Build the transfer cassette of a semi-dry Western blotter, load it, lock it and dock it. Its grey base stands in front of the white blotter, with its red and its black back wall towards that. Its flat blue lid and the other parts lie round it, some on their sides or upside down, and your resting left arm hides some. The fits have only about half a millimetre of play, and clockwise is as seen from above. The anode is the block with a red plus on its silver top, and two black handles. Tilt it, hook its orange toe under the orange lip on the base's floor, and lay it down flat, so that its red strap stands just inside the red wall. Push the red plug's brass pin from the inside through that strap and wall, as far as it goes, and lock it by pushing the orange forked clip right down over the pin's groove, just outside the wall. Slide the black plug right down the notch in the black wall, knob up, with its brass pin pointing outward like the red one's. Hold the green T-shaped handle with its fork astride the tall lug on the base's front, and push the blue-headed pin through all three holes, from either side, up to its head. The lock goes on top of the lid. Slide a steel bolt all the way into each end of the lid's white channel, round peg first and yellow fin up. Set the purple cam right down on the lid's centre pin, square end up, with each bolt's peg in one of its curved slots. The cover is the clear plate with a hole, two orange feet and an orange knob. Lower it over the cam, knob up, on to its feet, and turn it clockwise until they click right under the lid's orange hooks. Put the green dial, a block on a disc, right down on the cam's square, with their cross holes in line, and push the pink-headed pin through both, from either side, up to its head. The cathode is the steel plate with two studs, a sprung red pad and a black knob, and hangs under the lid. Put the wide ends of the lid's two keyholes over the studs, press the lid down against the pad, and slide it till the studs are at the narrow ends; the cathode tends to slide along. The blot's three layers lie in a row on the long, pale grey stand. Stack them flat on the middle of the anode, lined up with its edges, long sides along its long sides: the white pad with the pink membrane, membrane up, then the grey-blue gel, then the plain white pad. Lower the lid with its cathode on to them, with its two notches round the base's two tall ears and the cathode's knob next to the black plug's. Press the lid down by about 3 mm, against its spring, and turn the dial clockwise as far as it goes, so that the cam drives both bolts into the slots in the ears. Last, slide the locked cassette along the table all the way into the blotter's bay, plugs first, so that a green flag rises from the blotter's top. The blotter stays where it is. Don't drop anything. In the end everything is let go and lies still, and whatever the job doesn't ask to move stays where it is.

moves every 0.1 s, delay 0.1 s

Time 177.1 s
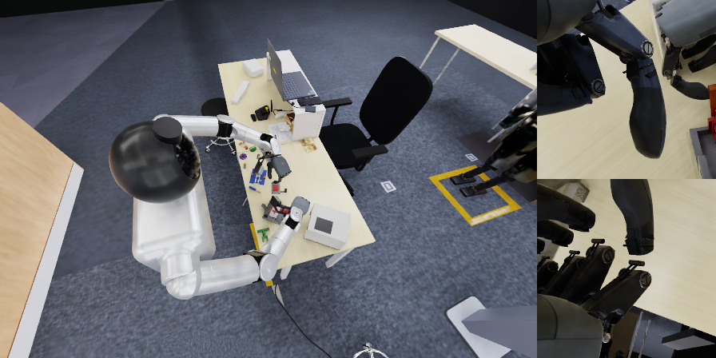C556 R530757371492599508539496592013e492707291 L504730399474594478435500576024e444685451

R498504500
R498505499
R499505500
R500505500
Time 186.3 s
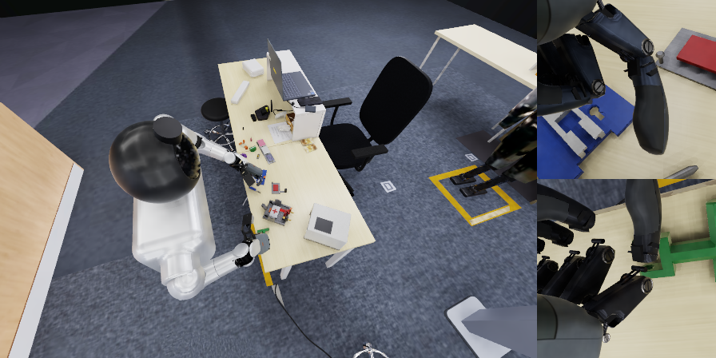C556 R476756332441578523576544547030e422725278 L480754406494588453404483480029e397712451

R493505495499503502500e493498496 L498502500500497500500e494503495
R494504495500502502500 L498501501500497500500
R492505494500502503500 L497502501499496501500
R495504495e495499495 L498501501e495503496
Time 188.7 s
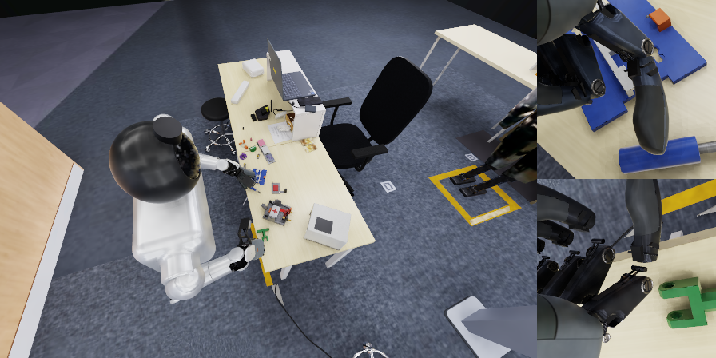C556 R471760329438574525576549542031e417723276 L472762408504588452416477451029e382720431

L498501501500497500500e494503481
L498501502500497500500e494503477
L498501499
hold
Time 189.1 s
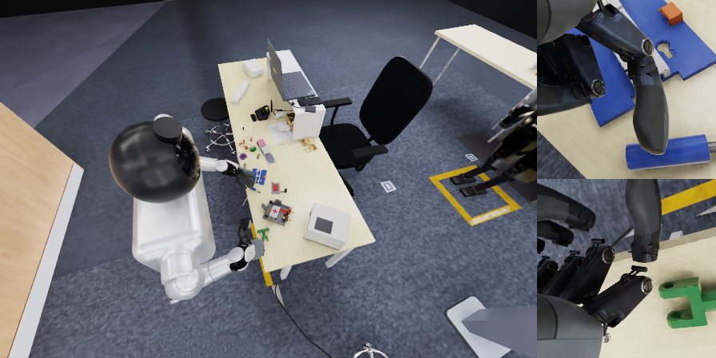C556 R471760329438574525576549542031e417723276 L471762409505588452418477448029e381720426

hold
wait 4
L501500503502494498500
L502501505505487495500
L501502504506484495500e491501464
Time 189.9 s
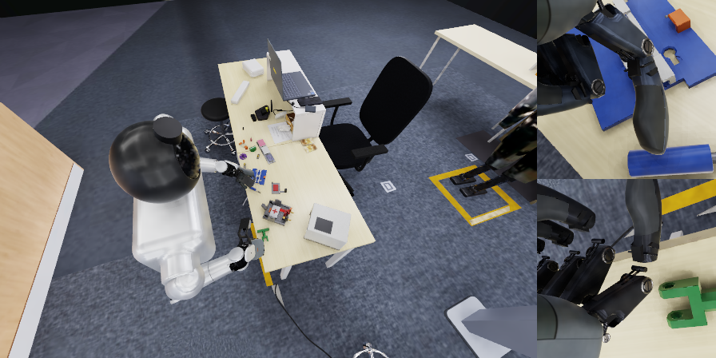C556 R471760329438574525576549542031e417723276 L472762410511589455421481442029e380721423

L500503502505485495500e493500458
L501503502504484495500
L501503504505484495500
L501504503504487496500e501497468
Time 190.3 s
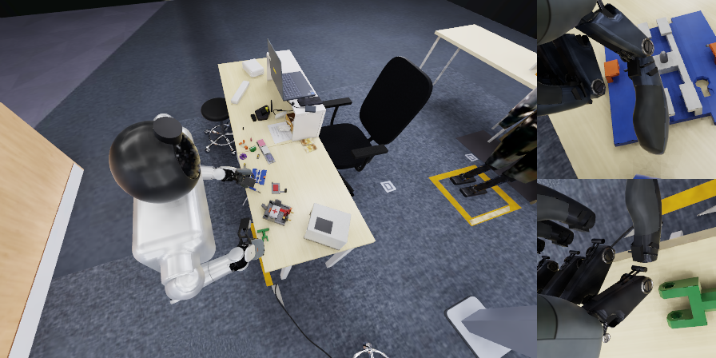C556 R471760329438574525576549542031e417723276 L473762413528591469436494424029e378720409

L500506500503490497500e503496470
L500506501502491498500
L500507500501495499500
L500506500
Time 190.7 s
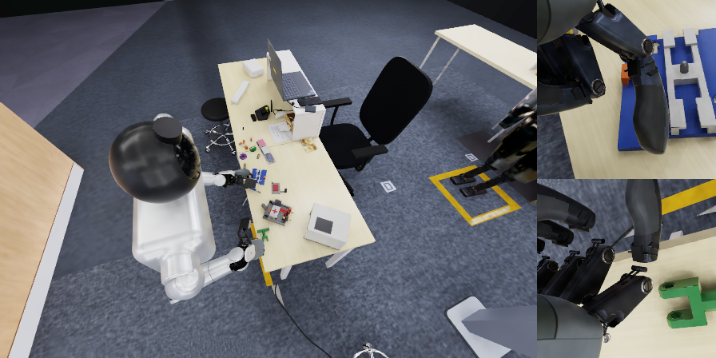C556 R471760329438574525576549542031e417723276 L473764414536591477447500415029e379719400

L500505500
L501504501
L501503501e503499494
L501503501e503499494
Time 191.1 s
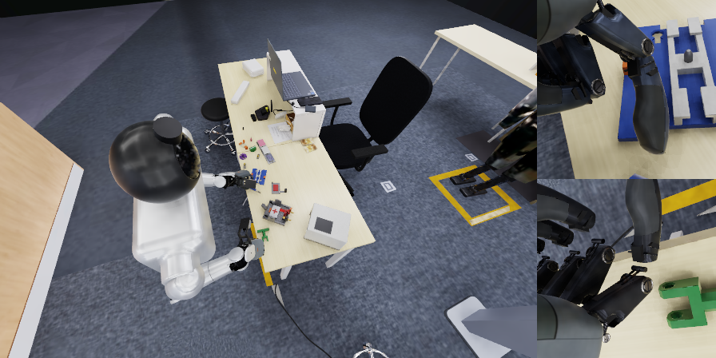C556 R471760329438574525576549542031e417723276 L473766414536591478447500415029e379719400

L500504499
L500504500
L500504500
L501503501
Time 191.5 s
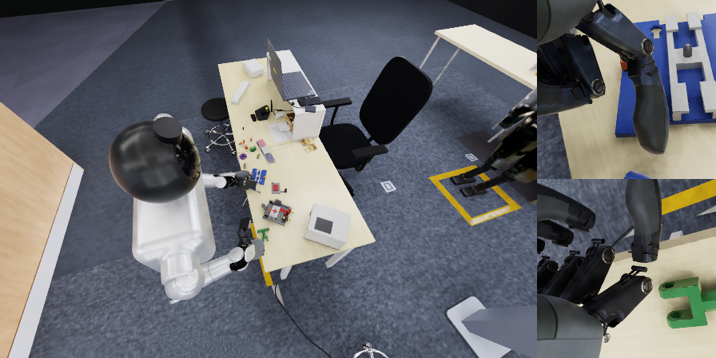C556 R471760329438574525576549542031e417723276 L473768414536591478447500415030e380719398

L501503501
L501503500
L501502500
L501502500500500500484
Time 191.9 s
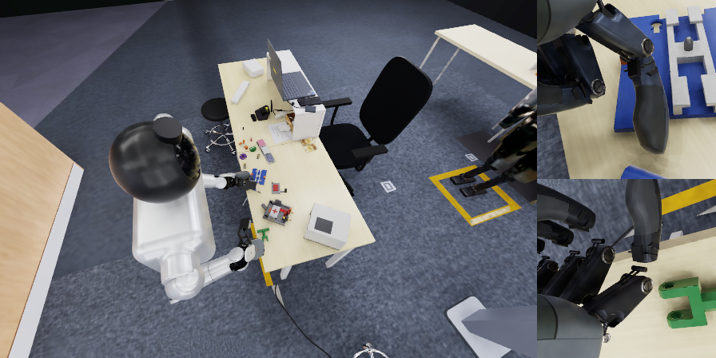C556 R471760329438574525576549542031e417723276 L473769414536591478447500415030e380719398

L501503501500500500484
L501502501500500500494
hold
hold
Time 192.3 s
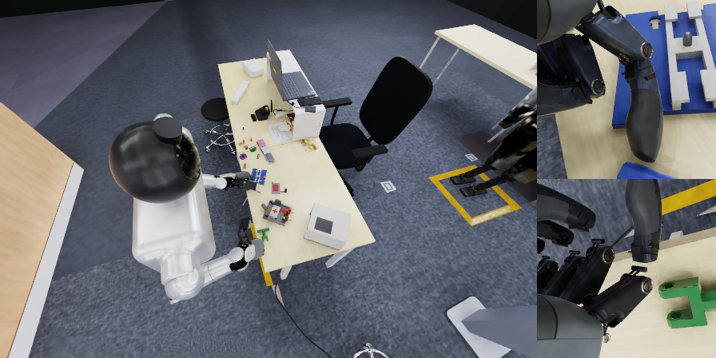C556 R471760329438574525576549542031e417723276 L473770414536591478447500415020e380719399

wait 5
L500502500
L500503500
L500503500
hold
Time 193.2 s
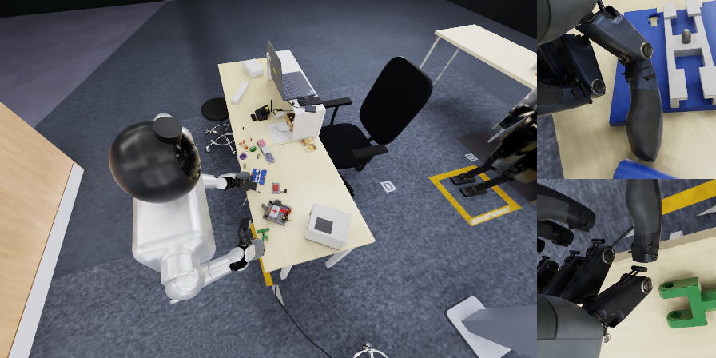C556 R471760329438574525576549542031e417723276 L473771414536591478447500415020e381719399

L500502500
L500503500
L500503500
L500500500
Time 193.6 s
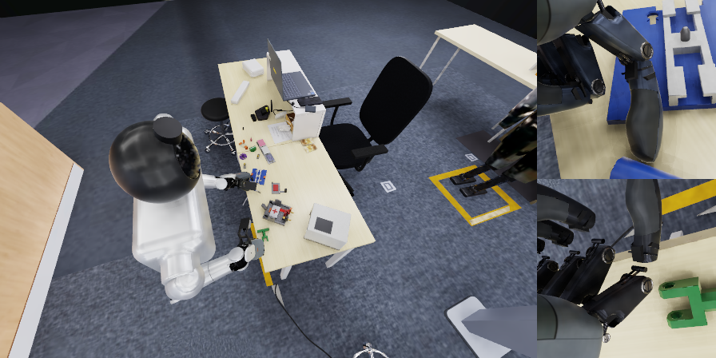C556 R471760329438574525576549542031e417723276 L474771414537590478447501415020e381720399

hold
hold
hold
hold
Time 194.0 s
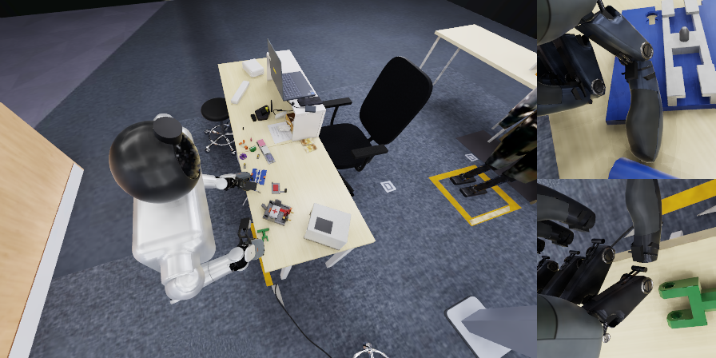C556 R471760329438574525576549542031e417723276 L474771414536591478447500415020e381720399

L500500500500500499483
L500500500500500499483
L500501500500500500494
L500501500500500500494
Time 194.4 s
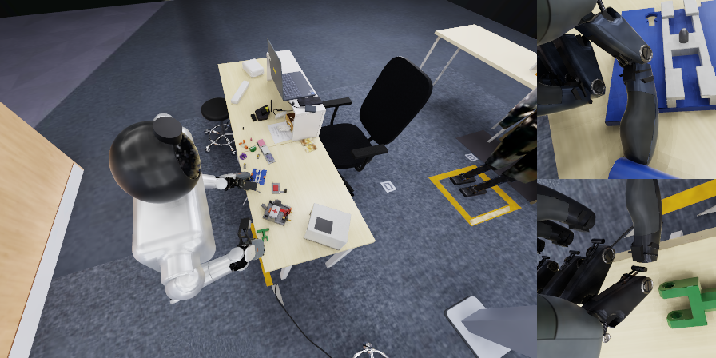C556 R471760329438574525576549542031e417723275 L474771414537590478447501415011e381720399

L500500500500500500494
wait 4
R506501503501502496500
R511501506502504492500
R511502506502503492500
R509503505502502493500
R510503505502503492500e498499500
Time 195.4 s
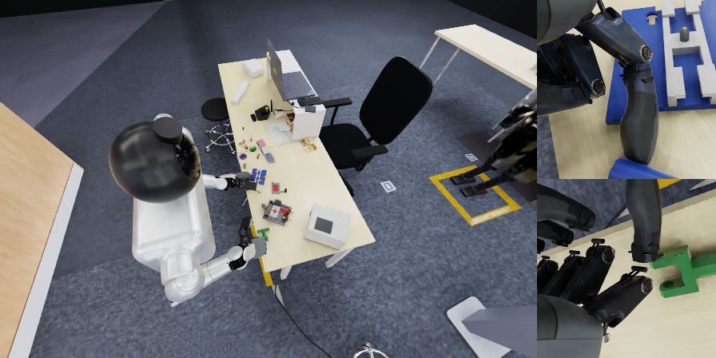C556 R475760331447579531583540539031e417723274 L474771414537590478447501415011e381720399

R512502505502503491500e498499502
R511501508502504492500
R509501507502503493500
R509502507502503493500
